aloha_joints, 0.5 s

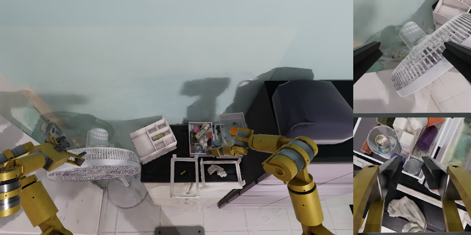R joints -138 -101 109 -94 139 19 49, 522 -165 76, 37 16 -92, 39 -92 0, 32. L joints -34 46 -40 -115 -111 135 -52, 400 458 439, 53 -1 -84, -51 -80 -32, 91. Camera 57 56 1273, 50 -2 -87, -1 -100 1
[-0.598, 0.799, -0.701, -2.002, -1.932, 2.359, -0.915, 1.00, -2.410, -1.767, 1.903, -1.643, 2.425, 0.330, 0.849, 0.35]

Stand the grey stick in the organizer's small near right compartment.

[-0.598, 0.799, -0.701, -2.002, -1.932, 2.359, -0.915, 1.00, -2.410, -1.768, 1.902, -1.643, 2.425, 0.329, 0.849, 0.14]
